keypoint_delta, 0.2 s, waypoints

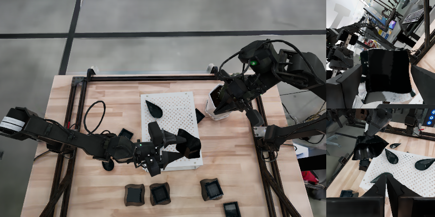R 167 543 219, -71 60 -37, -41 8 91, 0. L 58 596 119, 99 6 9, -1 87 -49, 63. Camera 914, 0 92 39, 100 0 0

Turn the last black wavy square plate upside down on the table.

L492484471499468544493545511
